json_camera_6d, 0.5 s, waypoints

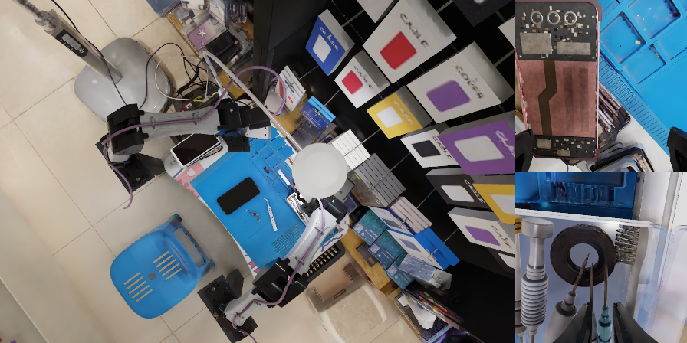R 185 100 1160, -7 0 100, 75 -66 5, 13. L -50 -125 1100, 9 4 99, -1 100 -4, 88. Camera 1195, 0 -5 -100
{"right": {"position": [0.185, 0.100, 1.160], "rotation": [-0.663, -0.747, -0.043, 0.745, -0.665, 0.050], "gripper": 0.013}, "left": {"position": [-0.050, -0.125, 1.100], "rotation": [0.996, 0.007, -0.094, -0.011, 0.999, -0.038], "gripper": 0.088}}

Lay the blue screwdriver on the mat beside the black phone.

{"right": {"position": [0.187, 0.099, 1.169], "rotation": [-0.660, -0.750, -0.043, 0.748, -0.662, 0.042], "gripper": 0.013}, "left": {"position": [-0.040, -0.147, 1.093], "rotation": [0.989, 0.023, -0.148, -0.031, 0.998, -0.053], "gripper": 0.089}}
